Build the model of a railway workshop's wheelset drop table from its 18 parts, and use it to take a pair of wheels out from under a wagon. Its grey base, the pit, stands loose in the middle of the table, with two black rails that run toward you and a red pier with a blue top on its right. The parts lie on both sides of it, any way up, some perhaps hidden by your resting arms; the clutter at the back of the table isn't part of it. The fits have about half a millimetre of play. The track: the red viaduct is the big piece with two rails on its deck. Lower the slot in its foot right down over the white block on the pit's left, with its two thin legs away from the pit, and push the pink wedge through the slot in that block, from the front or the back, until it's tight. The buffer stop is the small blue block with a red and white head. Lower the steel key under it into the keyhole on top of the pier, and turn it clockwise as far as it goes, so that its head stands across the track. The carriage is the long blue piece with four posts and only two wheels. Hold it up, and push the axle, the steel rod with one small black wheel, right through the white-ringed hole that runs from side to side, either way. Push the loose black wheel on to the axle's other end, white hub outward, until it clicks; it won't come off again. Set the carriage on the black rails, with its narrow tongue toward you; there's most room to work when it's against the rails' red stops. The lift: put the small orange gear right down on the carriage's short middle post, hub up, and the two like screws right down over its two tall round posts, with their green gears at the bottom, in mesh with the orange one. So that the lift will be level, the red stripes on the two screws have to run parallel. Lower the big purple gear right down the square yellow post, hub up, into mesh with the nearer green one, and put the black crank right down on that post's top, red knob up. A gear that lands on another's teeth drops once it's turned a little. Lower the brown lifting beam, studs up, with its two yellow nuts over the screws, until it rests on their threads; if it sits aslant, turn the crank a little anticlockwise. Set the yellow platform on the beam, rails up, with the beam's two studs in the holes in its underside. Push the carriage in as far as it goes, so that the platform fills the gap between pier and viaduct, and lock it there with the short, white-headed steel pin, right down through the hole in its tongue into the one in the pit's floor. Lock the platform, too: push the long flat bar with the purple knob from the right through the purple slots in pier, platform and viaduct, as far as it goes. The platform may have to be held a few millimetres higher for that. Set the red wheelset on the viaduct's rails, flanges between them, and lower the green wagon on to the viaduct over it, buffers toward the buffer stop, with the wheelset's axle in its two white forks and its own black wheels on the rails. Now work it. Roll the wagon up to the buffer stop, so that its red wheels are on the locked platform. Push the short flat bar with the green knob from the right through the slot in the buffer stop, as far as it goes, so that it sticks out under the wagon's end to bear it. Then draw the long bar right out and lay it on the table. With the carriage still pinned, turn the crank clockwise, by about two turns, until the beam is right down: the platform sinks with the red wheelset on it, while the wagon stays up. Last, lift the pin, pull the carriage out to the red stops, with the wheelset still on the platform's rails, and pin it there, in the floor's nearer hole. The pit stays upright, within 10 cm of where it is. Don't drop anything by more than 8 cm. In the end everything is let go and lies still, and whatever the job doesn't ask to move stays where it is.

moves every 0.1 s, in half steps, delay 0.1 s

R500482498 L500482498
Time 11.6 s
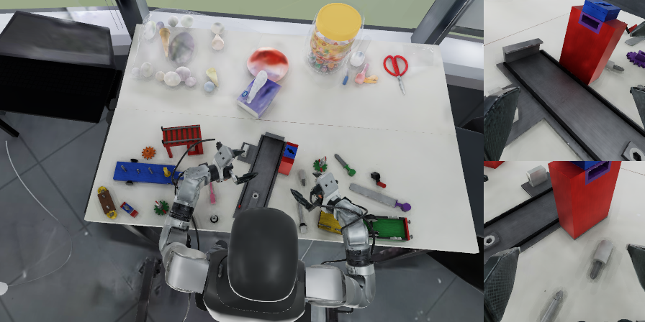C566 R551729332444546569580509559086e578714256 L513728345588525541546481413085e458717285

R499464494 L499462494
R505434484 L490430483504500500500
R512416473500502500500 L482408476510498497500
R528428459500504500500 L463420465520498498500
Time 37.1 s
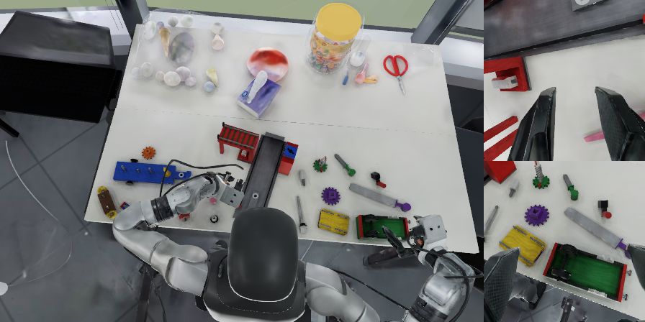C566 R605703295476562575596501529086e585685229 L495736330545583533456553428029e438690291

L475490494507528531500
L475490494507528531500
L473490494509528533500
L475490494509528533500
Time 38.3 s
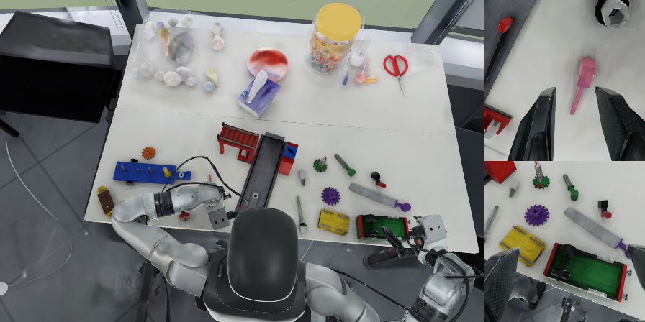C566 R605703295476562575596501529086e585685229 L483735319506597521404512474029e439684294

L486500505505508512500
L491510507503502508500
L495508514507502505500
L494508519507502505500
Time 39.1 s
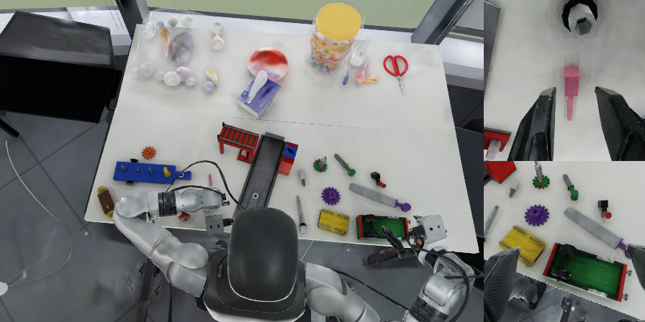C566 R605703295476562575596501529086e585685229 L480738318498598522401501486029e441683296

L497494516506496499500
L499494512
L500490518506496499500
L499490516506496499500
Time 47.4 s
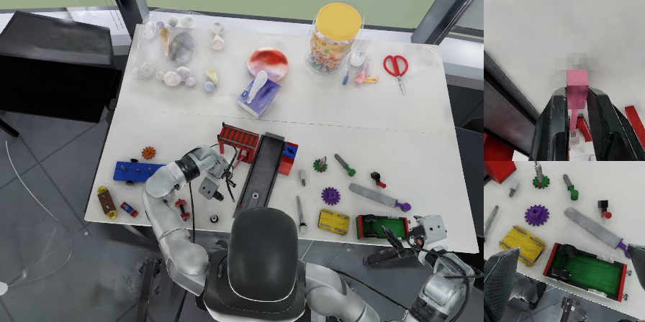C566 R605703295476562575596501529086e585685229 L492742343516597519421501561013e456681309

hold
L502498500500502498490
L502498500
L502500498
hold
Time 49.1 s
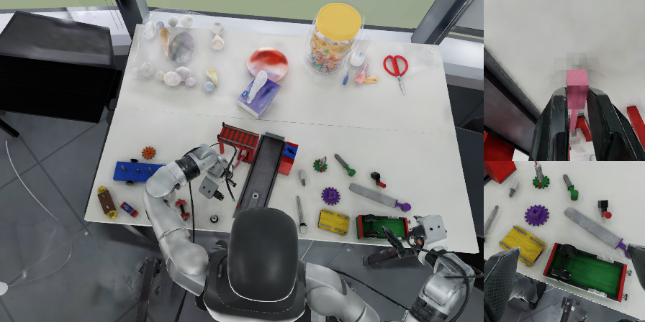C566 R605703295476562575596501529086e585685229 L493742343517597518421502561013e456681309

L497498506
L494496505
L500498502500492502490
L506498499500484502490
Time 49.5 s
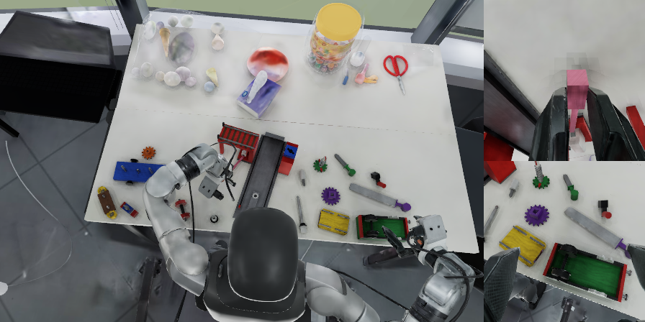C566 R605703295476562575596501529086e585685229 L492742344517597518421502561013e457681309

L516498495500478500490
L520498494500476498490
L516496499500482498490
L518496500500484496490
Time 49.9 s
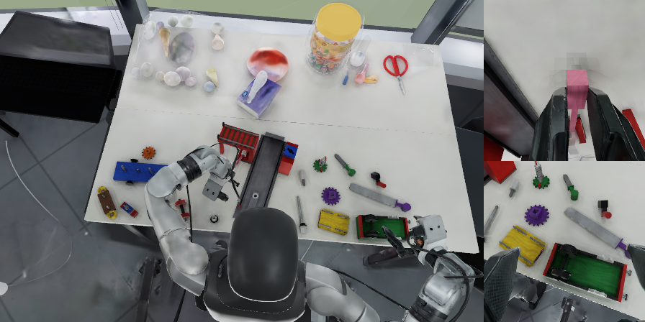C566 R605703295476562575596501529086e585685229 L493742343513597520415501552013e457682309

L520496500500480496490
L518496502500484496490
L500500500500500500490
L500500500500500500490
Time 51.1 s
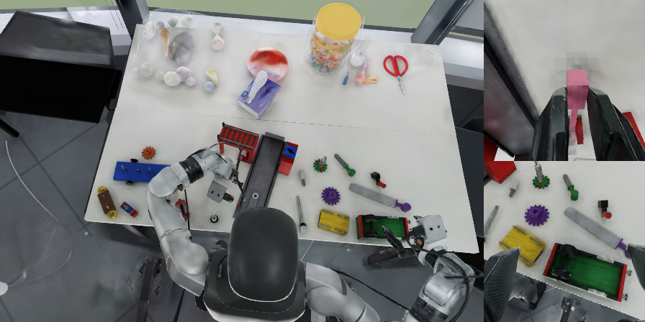C566 R605703295476562575596501529086e585685229 L494742342511597520411501546013e458683309

L500500496
L498498496500506500490
L494498497500510498490
L490500501500516498490
L490498505502522500490
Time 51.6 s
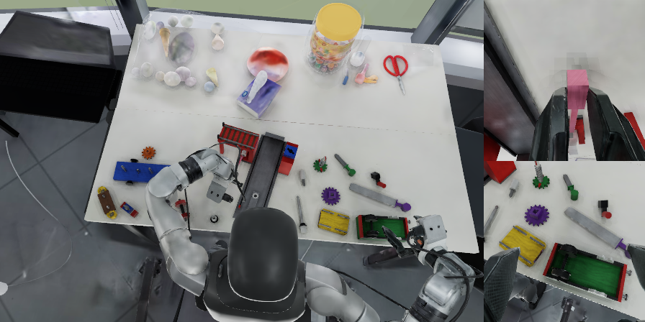C566 R605703295476562575596501529086e585685229 L494742341513597520412502548013e457682309

L490498505502524500490
L487496509504522500490
L489498507502514500490
L492498505502508502490
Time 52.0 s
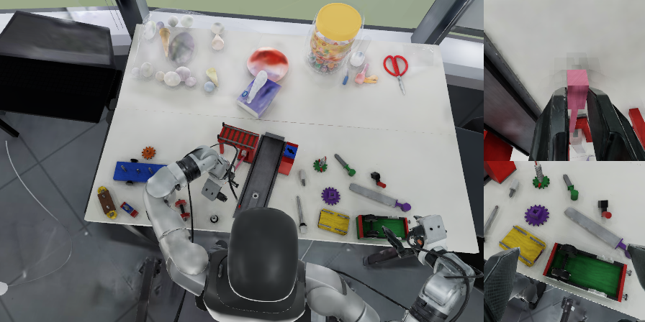C566 R605703295476562575596501529086e585685229 L493742342517597519419503558013e457682309

L494498501
L496496500
L496496500
L496498500
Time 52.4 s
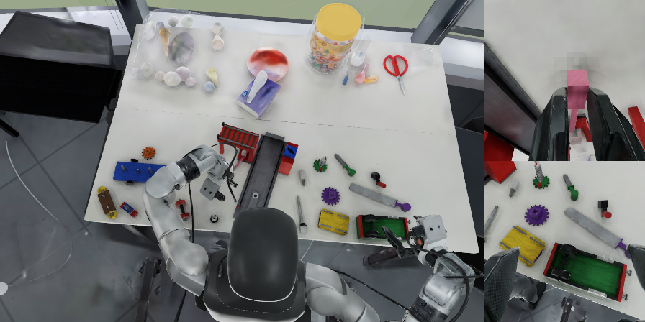C566 R605703295476562575596501529086e585685229 L493742343517597519420502560013e456681309

hold
hold
hold
hold
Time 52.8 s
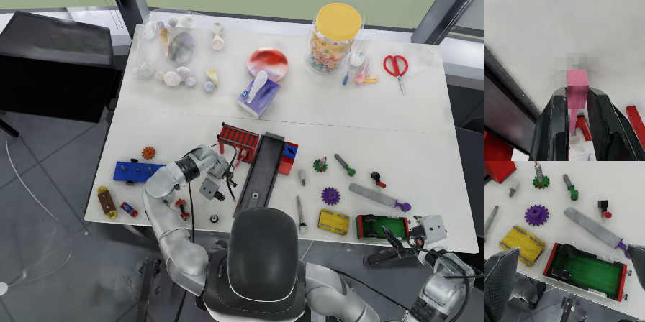C566 R605703295476562575596501529086e585685229 L493742343517597519420502560013e456681309

L500500502
L501498506500502500490
L501498508
L501500508
L498502504
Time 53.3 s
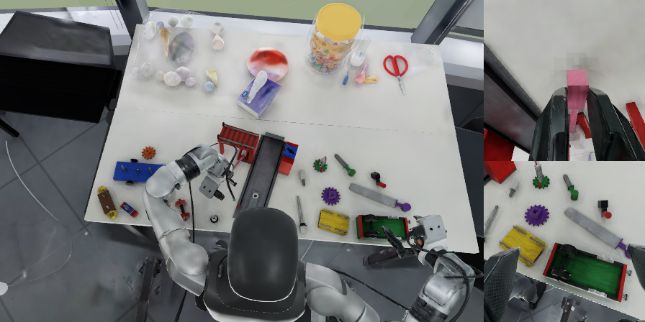C566 R605703295476562575596501529086e585685229 L493741344517597519421502561013e457681309

L496502502
L494502503
L492502503
L498502500500490502490
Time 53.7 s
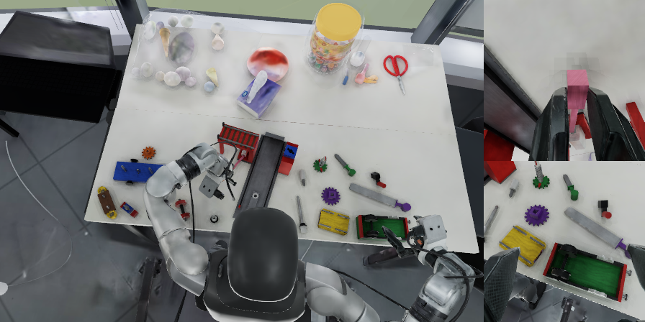C566 R605703295476562575596501529086e585685229 L493742344517597519421502562013e457681309

L506502497498482502490
L513502493498476500490
L513504493498474498490
L509504493498482498490
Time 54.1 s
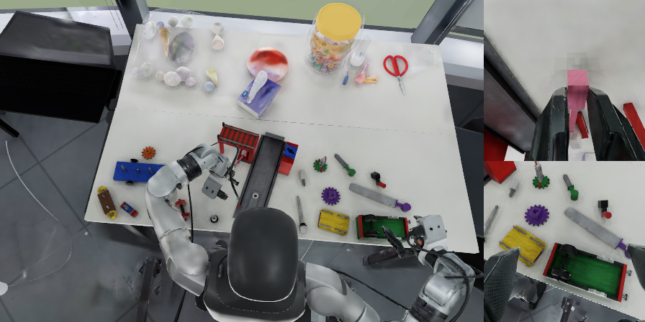C566 R605703295476562575596501529086e585685229 L493741343515597521416501555013e457681309

L510502495498482498490
L512502497498480500490
L510504497498484500490
L510504499500484498490
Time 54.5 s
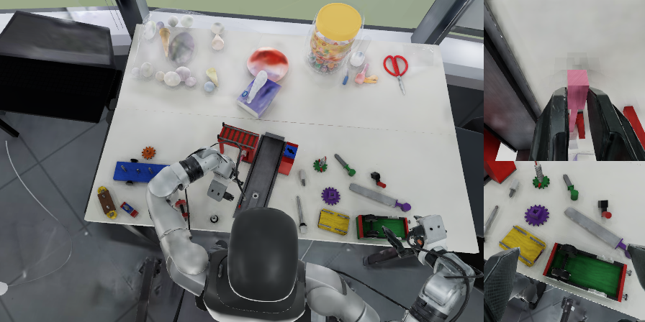C566 R605703295476562575596501529086e585685229 L495741343512597522411501546013e458683309

L514504501500482498490
L516502503500480498490
L516502505498480498490
L514502503498486496490
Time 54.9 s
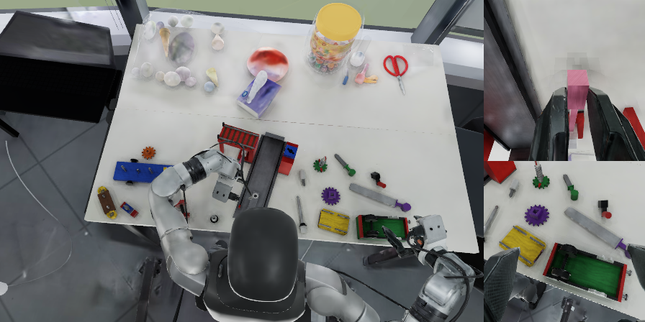C566 R605703295476562575596501529086e585685229 L497742343510597523408500539014e459684310

L511502507498492498490
L511502509
L507502507
L505500508
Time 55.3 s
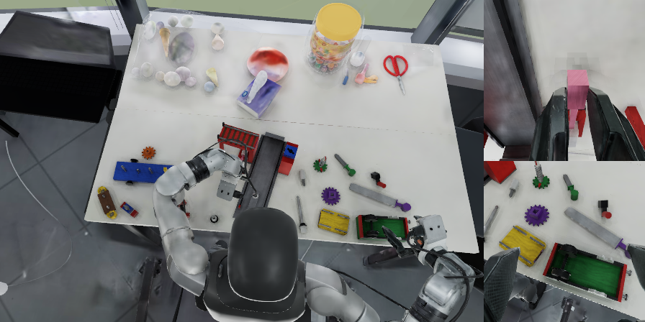C566 R605703295476562575596501529086e585685229 L498742344510597524406501534014e462684310

L505500512
L507500511
L507500513
L505502514
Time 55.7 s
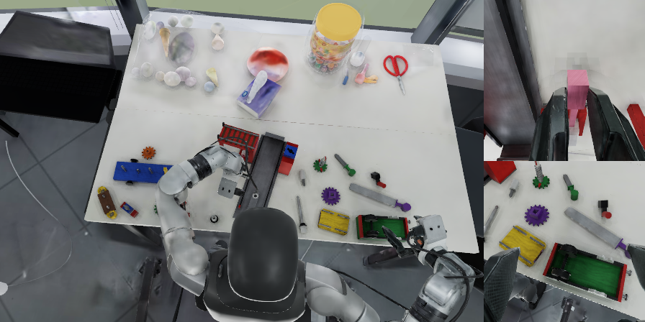C566 R605703295476562575596501529086e585685229 L499742346510597523406501534014e463684311

L505500512
L507500513
L507500515
L507500515
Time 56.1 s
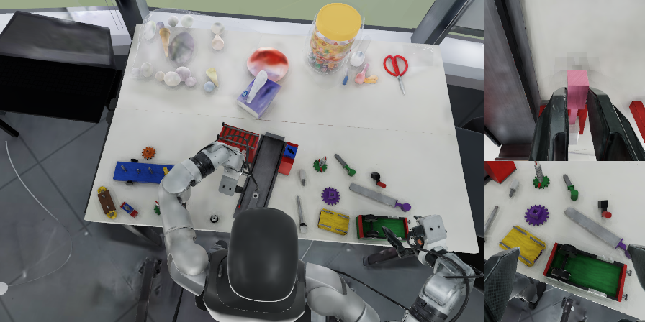C566 R605703295476562575596501529086e585685229 L500742348510597522406501534014e466683312

L507500513
L505500514
L507500515
L507500515
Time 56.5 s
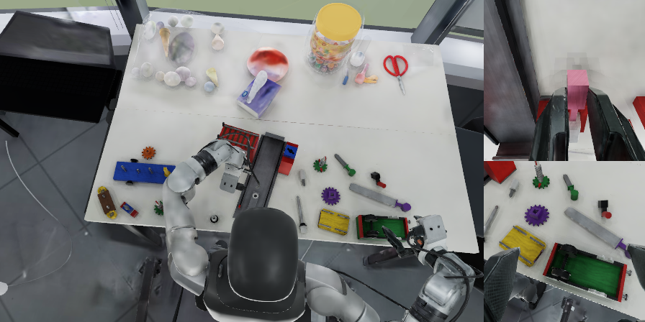C566 R605703295476562575596501529086e585685229 L500742350510597522406502534013e468683312

L507498513
L505496510
L503496508
L505496510
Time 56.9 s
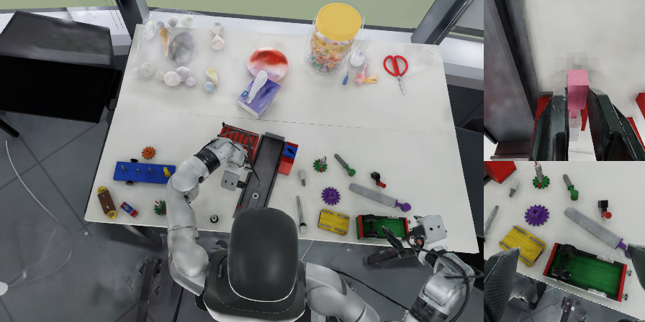C566 R605703295476562575596501529086e585685229 L501743351510597522406502534013e470683313

L505496508
L500500500500500500490
hold
hold
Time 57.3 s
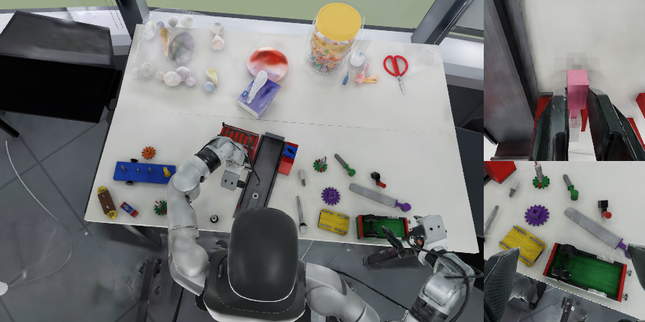C566 R605703295476562575596501529086e585685229 L501743351510597521406502534013e471683313

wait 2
L500498504
L500498504504498500490
L501498506
L503496508
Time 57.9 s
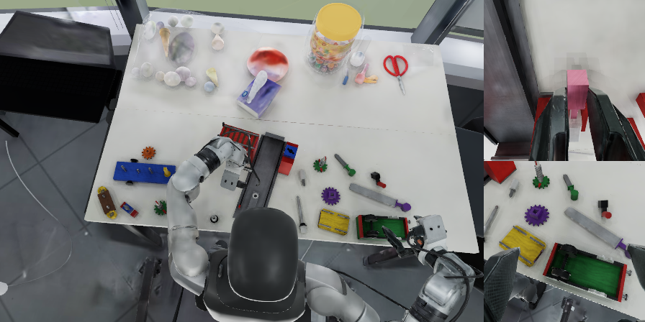C566 R605703295476562575596501529086e585685229 L501743351510597522406502535013e471683313

L501496508
L501494510
L501494508
L501494506
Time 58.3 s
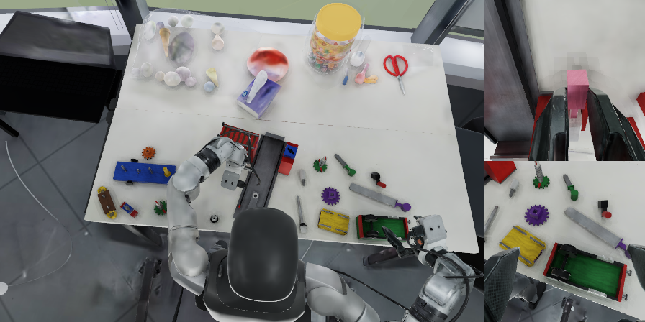C566 R605703295476562575596501529086e585685229 L501743352510597522406502534013e471683313

L501494506
L501494506
L501494506
L501494506
L501496506
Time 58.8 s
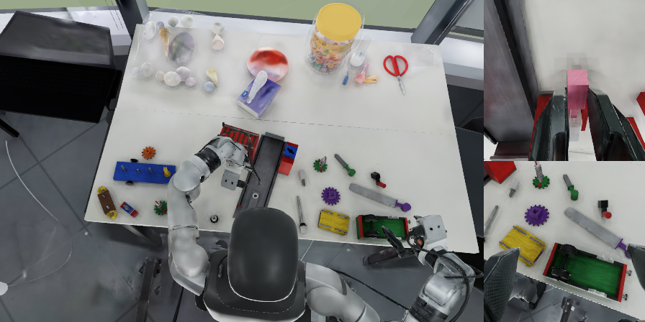C566 R605703295476562575596501529086e585685229 L501743352510597521406502534013e471682313

L500496504
L502496504502498498514
L502496504502498498513
L500490500502498498510
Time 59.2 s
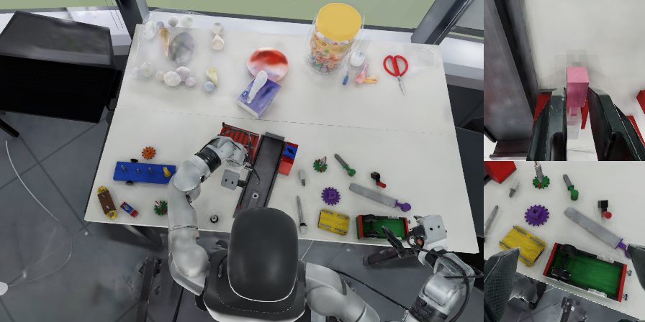C566 R605703295476562575596501529086e585685229 L502741353510597524406502533019e471682313

L494502480494502503500
L496480474492502501500
L499460468492502499500
L501470472492504499500
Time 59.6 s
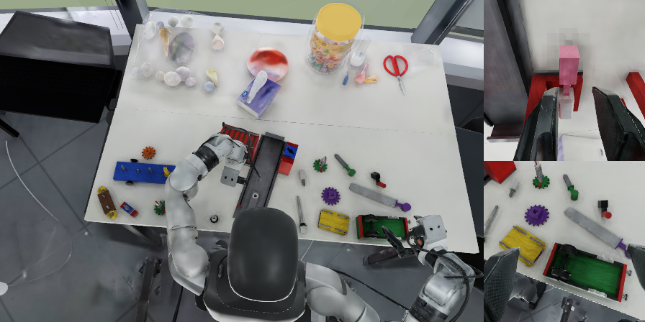C566 R605703295476562575596501529086e585685229 L500736354509596527405500532025e469680313

L506494475492504499500
L504510482492504499500
L505510484492504499500
L505510484492502499500
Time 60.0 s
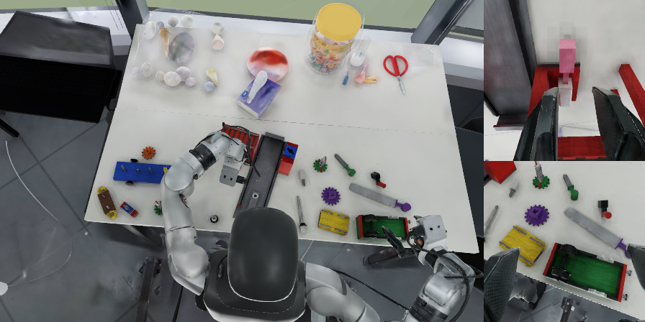C566 R605703295476562575596501529086e585685229 L500733353509596526405500533025e468678313

L503510486494502499500
L503510488
L501510492
L500506496
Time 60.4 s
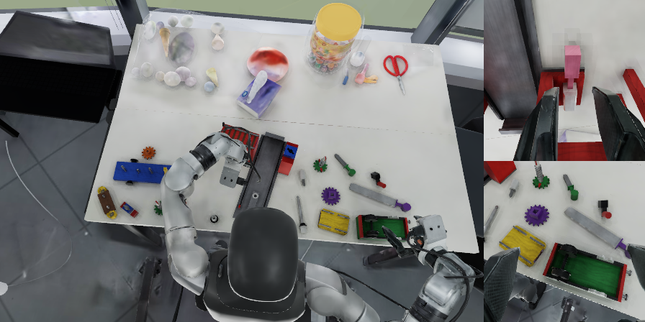C566 R605703295476562575596501529086e585685229 L501734351510597524406501534025e467678313

hold
hold
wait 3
L476496496500492500511
L453490492500484500511
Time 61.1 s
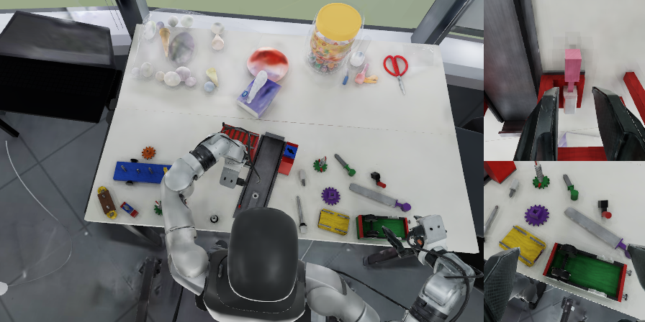C566 R605703295476562575596501529086e585685229 L500734351510597523406502533027e466679312

L436486486500478498507
L434486482500476498500
L436486482500476498500
L438486480500476498500
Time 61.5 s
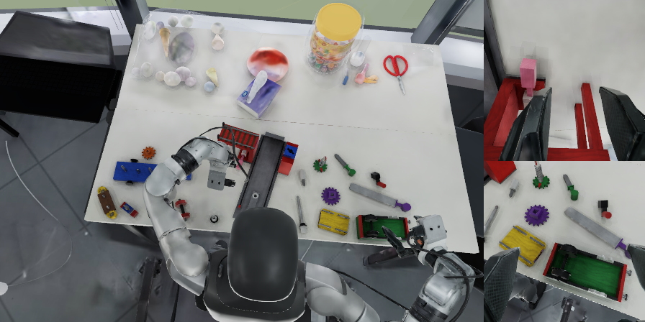C566 R605703295476562575596501529086e585685229 L487732349506597525402502518036e456678309

L436488478500474498500
L440490477500476500500
L439490475500474500500
L436490476500472498500
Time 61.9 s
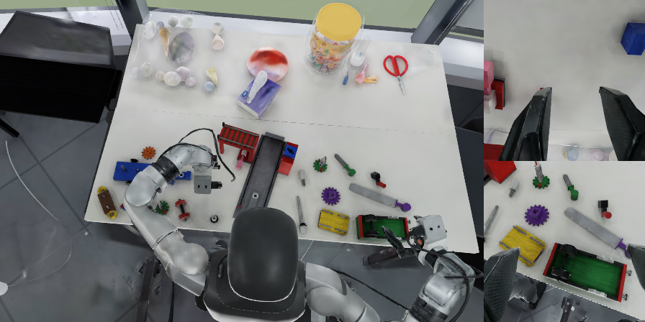C566 R605703295476562575596501529086e585685229 L474730344502597525400501501036e446676302

L440492477500474498500
L439492475500474498500
L437494472500472498500
L443496475502476500500
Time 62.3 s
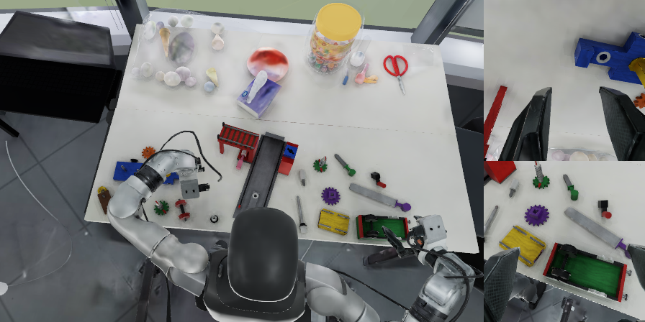C566 R605703295476562575596501529086e585685229 L462729340497597525401501483036e440674295

L445498475502476498500
L439498471500472498500
L443498473500474498500
L447500471500474498500
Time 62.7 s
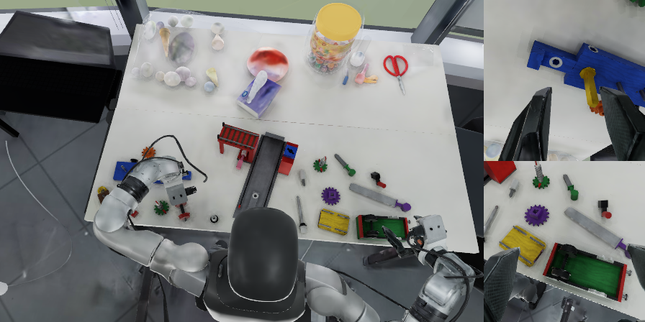C566 R605703295476562575596501529086e585685229 L450728334493597525406501467036e435670287

L438504463500470500500
L445506467498474500500
L447508465498474498500
L442508461498470498500
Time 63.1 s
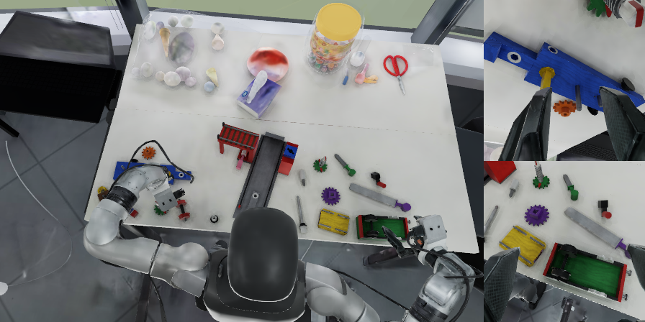C566 R605703295476562575596501529086e585685229 L441728329489596524412502452036e433667280

L444506463498472500500
L448510461498472500500
L442512455498468500500
L448512459498472500500
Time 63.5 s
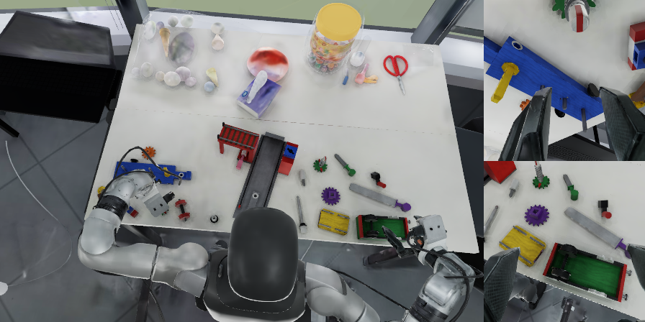C566 R605703295476562575596501529086e585685229 L431728322486597522422503437036e432664274

L456512462498476500500
L458512462498478500500
L458512460496478500500
L465510465496480500500
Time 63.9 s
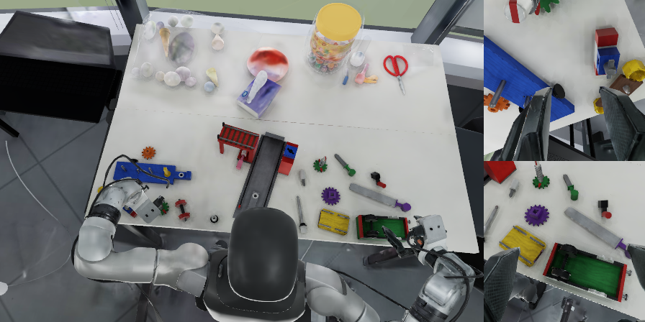C566 R605703295476562575596501529086e585685229 L424729316483596520432503427036e433661270

L474508474496486500500
L474512480498488502500
L478518484498492502500
L476518484496492504500
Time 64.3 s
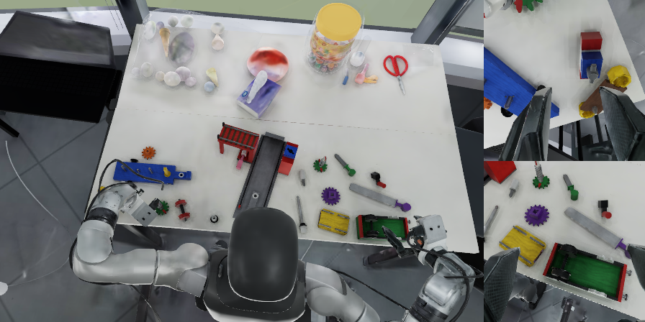C566 R605703295476562575596501529086e585685229 L422731314483597519437504422036e433661269

L476518484496492504500
L479518486496494504500
L478518484496494504500
L479516486496494504500
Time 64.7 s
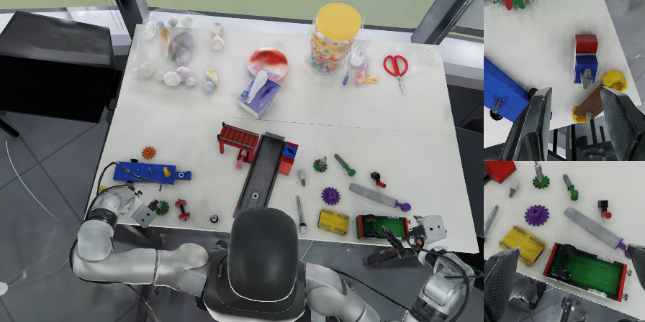C566 R605703295476562575596501529086e585685229 L420733313483597518440504420036e433661269

L481512486496496504500
L485508487
L485506487
L485504489
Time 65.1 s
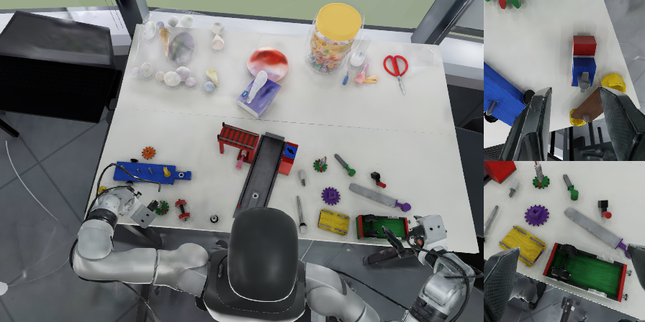C566 R605703295476562575596501529086e585685229 L419734312482597518441505419036e433661270

L485504489
L487504487
L491504491
L495502494
